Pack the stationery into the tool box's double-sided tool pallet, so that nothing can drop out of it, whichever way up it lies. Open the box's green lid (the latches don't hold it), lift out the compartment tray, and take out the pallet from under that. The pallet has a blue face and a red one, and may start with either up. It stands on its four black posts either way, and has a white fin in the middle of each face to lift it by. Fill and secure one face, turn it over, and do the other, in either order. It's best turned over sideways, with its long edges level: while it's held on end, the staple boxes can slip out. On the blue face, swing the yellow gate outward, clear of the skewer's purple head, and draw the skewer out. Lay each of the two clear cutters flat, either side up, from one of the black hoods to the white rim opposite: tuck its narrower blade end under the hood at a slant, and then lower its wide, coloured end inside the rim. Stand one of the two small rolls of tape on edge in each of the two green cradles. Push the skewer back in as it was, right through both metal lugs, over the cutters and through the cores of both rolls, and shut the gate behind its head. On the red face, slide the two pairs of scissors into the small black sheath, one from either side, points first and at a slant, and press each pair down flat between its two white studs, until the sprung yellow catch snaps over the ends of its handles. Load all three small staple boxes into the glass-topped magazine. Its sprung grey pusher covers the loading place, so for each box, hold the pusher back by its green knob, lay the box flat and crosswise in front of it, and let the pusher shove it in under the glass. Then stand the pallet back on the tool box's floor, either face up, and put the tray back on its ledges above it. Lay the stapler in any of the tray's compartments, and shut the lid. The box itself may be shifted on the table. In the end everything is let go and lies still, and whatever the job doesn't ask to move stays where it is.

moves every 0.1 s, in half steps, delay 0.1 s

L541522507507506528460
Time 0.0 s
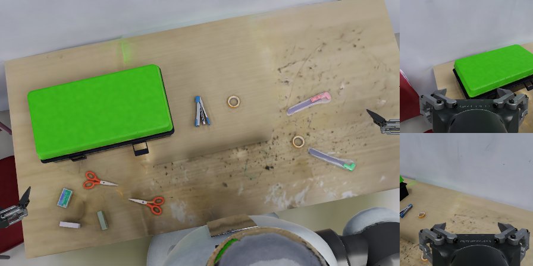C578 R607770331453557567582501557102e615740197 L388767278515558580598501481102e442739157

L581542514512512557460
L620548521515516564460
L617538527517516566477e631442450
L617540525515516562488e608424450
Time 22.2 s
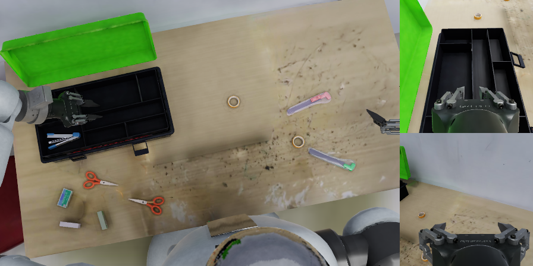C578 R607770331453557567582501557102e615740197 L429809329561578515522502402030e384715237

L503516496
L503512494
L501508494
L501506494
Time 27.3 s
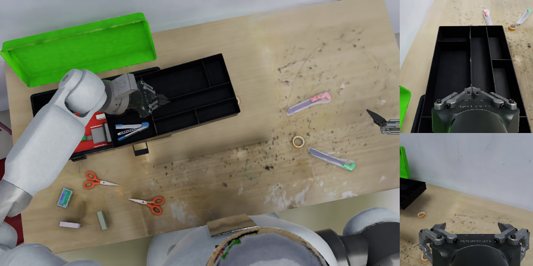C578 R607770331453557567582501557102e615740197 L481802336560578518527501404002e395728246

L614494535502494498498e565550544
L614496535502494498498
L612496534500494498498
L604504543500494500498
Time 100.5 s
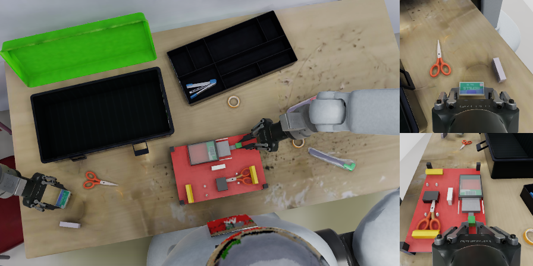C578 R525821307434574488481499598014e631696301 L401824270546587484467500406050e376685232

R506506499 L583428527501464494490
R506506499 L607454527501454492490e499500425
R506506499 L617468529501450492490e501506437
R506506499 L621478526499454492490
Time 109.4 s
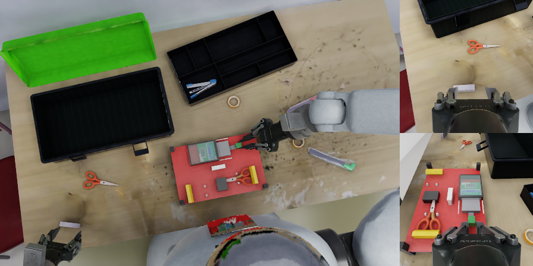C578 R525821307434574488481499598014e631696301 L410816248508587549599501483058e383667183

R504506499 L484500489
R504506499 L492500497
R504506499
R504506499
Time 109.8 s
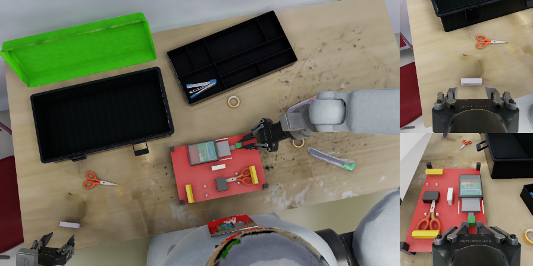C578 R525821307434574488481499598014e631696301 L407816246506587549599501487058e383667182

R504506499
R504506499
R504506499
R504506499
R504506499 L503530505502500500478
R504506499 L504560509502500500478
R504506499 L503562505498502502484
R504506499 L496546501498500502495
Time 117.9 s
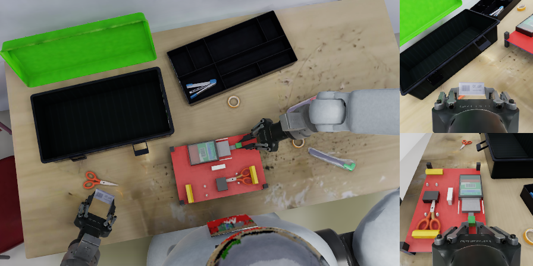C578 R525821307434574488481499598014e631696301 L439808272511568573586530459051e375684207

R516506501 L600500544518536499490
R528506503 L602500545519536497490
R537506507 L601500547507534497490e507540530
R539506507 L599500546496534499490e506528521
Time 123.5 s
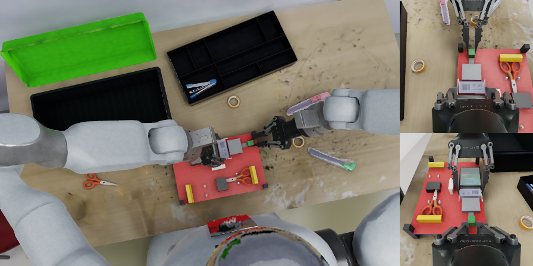C578 R534821309434574488481499598014e635694297 L515820304548587510519501402059e407699283

R496506497 L480402496513504496500
R485506495 L456420486521506494500
R477506494 L422468468528508493500
R475506493 L413498464536510492500e422480405
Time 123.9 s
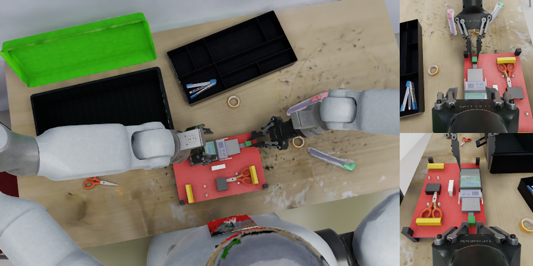C578 R531821308434574488481499598014e634695298 L507804305550584520517513402059e398689276

R475506493 L398520457533508496500
R475506493 L401516460531510497500
R487506496 L396516465525506507500
R498506498 L396518469520504516500e457494401
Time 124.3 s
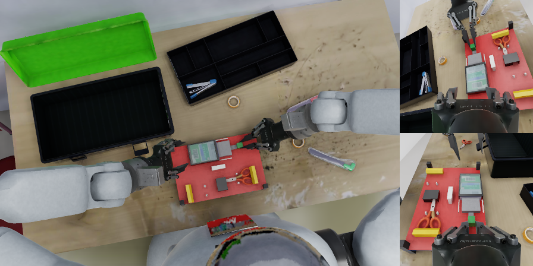C578 R525821307434574488481499598014e632696301 L486807298554576536510537408059e384686256

R504506499 L402514470517504519500e463496400
R504506499 L397518472517502519500
R504506499 L400518470504504521500
R504506499 L395518471490504523500
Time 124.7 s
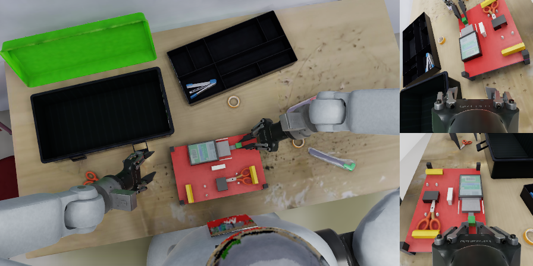C578 R525821307434574488481499598014e631696301 L465810292544578544501549413059e377683238

R504506499 L394514481486504522500e488482421
R504506499 L392516477482502523500e492492421
R504506499 L394514479478502518500
R504506499 L395512485477506512500
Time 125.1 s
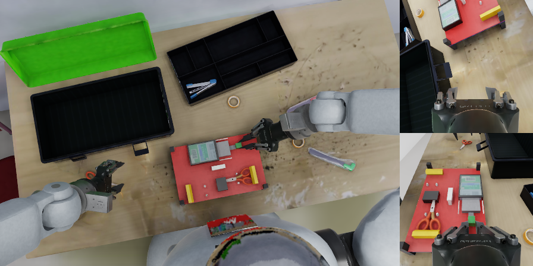C578 R525821307434574488481499598014e631696301 L444814286532589532491536407059e375680224

R504506499 L389516482469508503500
R504506499 L386518478462508497500
R504506499 L392516489468506498500e500504520
R504506499 L404514493474506497500e501508529
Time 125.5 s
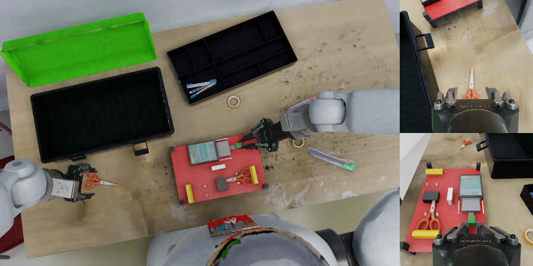C578 R525821307434574488481499598014e631696301 L424816280533594508484514402059e375678222

R504506499 L433512490480504496500
R504506499 L450508497486502500500
R504506499 L478504500494500501500
R504506499 L489502502
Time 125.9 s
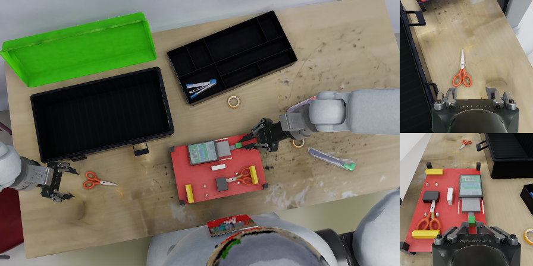C578 R525821307434574488481499598014e631696301 L412818279535594495482501402059e375678227

R504506499
R504506499
R504506499
R504506499
R504506499
R504506499
R504506499500500498516 L502500500500500500460
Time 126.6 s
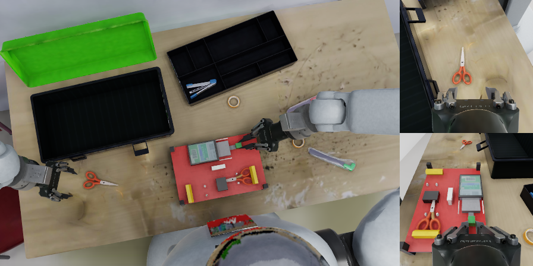C578 R525821307434574488481499598014e631696301 L411818279535594495482501402059e375679227

R504506499500500498516 L502500500500500500460
R504504499498502498513 L500500500500500500460
L500500500500500500470
R504476499 L517502527528500501482
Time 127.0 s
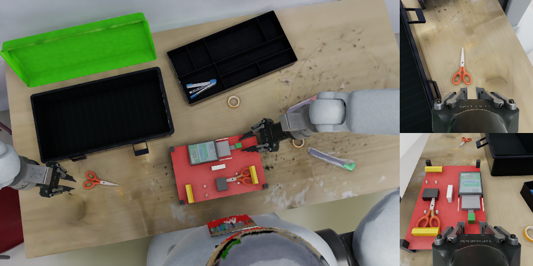C578 R526822307435575488481499598028e632696300 L412818279535594495482501402011e375679226

R511454498 L533502555558500504495
R512440502 L548510541554498504500
R512438502 L549520531540500501500
R512438502 L535532522520502500500
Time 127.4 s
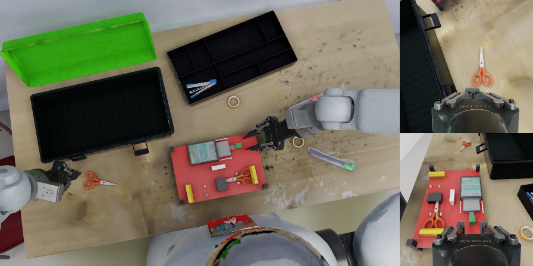C578 R529814307436575488482500598028e636692297 L417820289531591527482534408000e374680218

R510438502e537480454 L521542510
R504460501e524492468 L508542510e504522545
R496482501 L499540504e505524531
R497496495 L498522502
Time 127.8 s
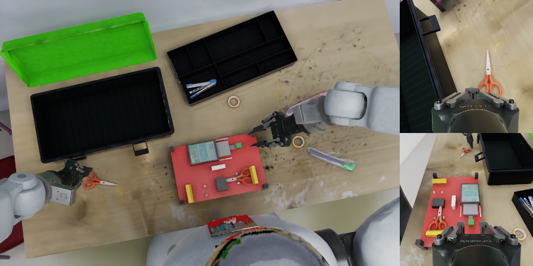C578 R531805308435575488482499598028e641688290 L421828291532589532482539410000e375683226

R498498498 L495508503
L497500504
hold
hold
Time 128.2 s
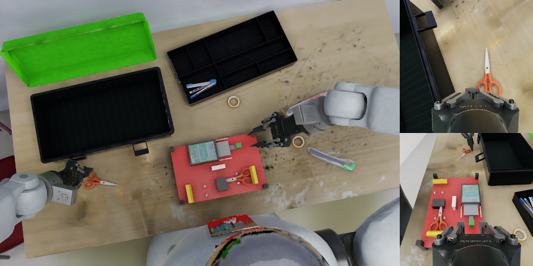C578 R531805308435575488482499598028e641688290 L421829292531589532482538410000e375685228

hold
L500504502
L498510502
L496512499
L496506499
hold
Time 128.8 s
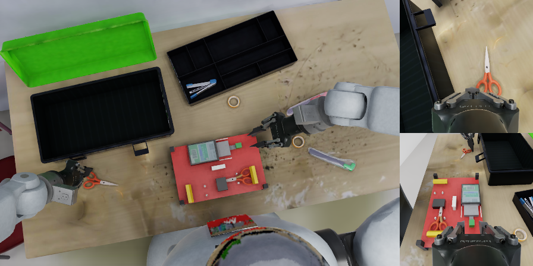C578 R531805307435575488481499598028e641688290 L421831292531589532482539410000e375685229

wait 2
L500500490
L497500481
L496500475
L496500475
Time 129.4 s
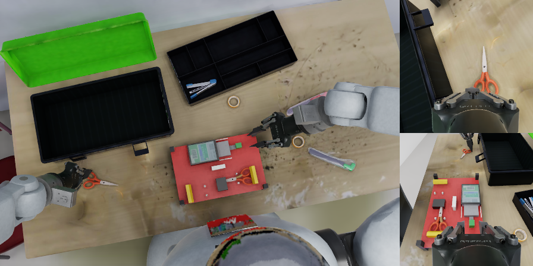C578 R531805307435575488481499598028e641688290 L420831291531589532482539410000e375685228

L498500475
L496500475
L499500484
L501500492
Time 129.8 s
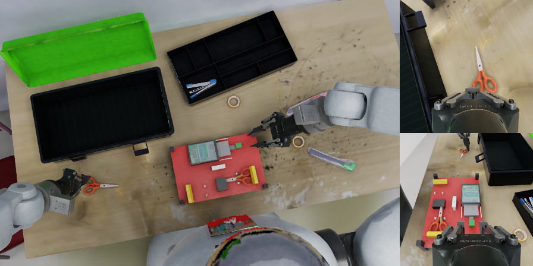C578 R531805307435575488481499598028e641688290 L419831286531590532482538410000e375684224

L501482496496498499500
L497466495492496499500
L486458477475482493500
L477458459459470489500
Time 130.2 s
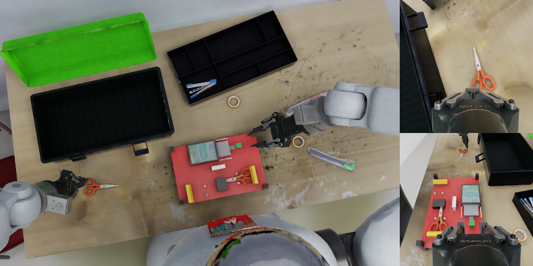C578 R531805307435575488481499598028e641688290 L418827283531591527486532406000e375682219

L472460463461470489500
L471466468467474492500
L476478477476480496500
L482486487484488497500
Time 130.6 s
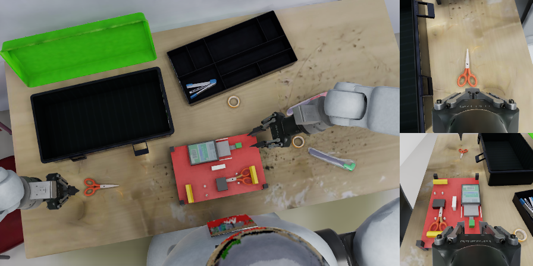C578 R531805307435575488481499598028e641688290 L414820275534593509505508400000e375681213

L489494492492494499500
L492498501
hold
hold
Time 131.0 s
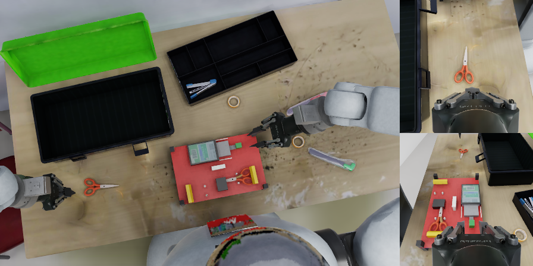C578 R531805307435575488481499598028e641688290 L412818274535593505510501401000e375680214

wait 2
L511512508500502500540
L522522516500506500540
L527528517500508500540
L522528512498506500533
L513520504498504502521
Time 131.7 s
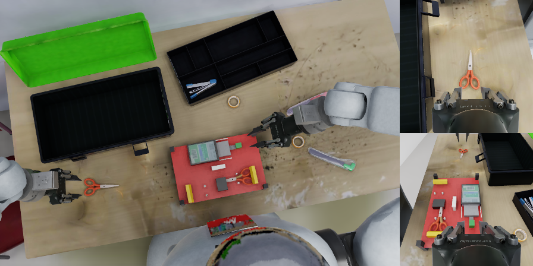C578 R531805307435575488481499598028e641688290 L416822278536593504507502400044e375681221

L508520501500504502511
L508522499
L508520499498504500500
L504514499
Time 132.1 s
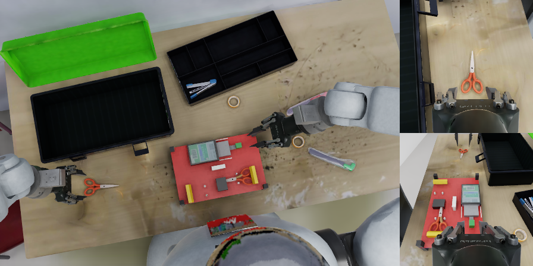C578 R531805307435575488481499598028e641688290 L418825279535594503505501400059e375682227

L502512498
L501512496
L503514496
L501514496
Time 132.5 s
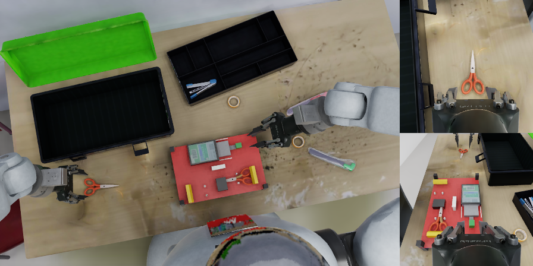C578 R531805307435575488481499598028e641688290 L418827279535594502504501400059e375683230

L501514496
L501510496
L501504496e499506494
L501502496e499506492
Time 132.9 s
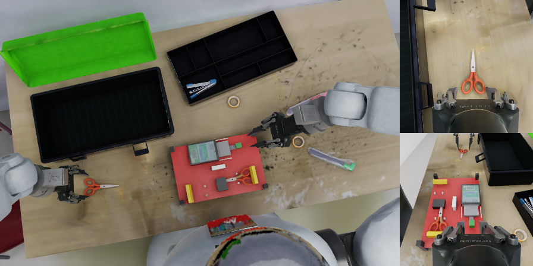C578 R531805307435575488481499598028e641688290 L418829279535594502504501400059e376684232

hold
hold
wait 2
L501506496
L503510494
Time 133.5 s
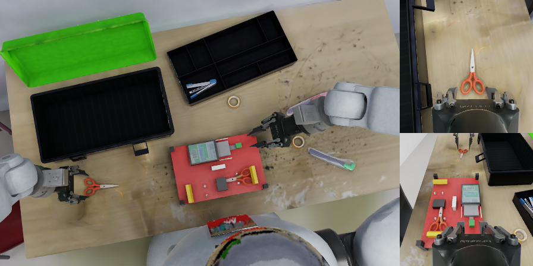C578 R531805307435575488481499598028e641688290 L418830279535594502504501400059e376685231

L503510496
L502506498
L500500500
hold
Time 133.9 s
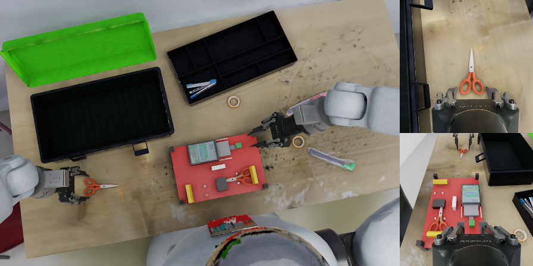C578 R531805307435575488481499598028e641688290 L419831279535594502504501400060e376685231

L500498500
L500496500
hold
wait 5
L500500498500500500460
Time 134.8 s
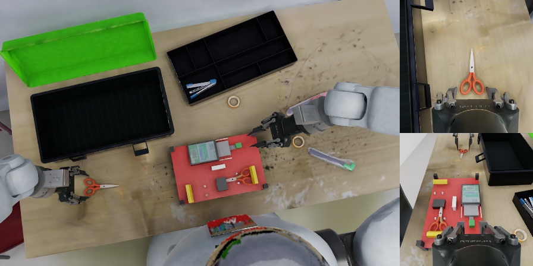C578 R531805307435575488481499598028e641688290 L419830279535594502504501400060e376685231

L500500498500500500460
L500500500500500500460
L500500500500500500460
L500500500500500500460
